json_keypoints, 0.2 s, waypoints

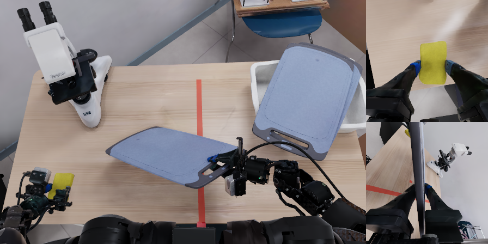R 223 -28 211, 28 91 -31, 69 3 72, 7. L 188 434 87, 58 -11 -81, -17 -99 1, 51. Camera -3 1 994, 40 5 -91, -1 -100 -6
{"right": {"points": [188.9, -137.2, 247.8, 213.2, -28.7, 200.7, 231.9, -27.8, 220.3]}, "left": {"points": [118.3, 446.7, 184.3, 181.5, 398.7, 87.5, 193.7, 468.9, 86.9]}}

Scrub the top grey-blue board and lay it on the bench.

{"right": {"points": [181.7, -138.8, 254.4, 205.4, -29.5, 209.8, 221.5, -30.0, 221.6]}, "left": {"points": [119.2, 446.9, 185.2, 185.3, 419.6, 87.7, 190.6, 449.1, 87.7]}}
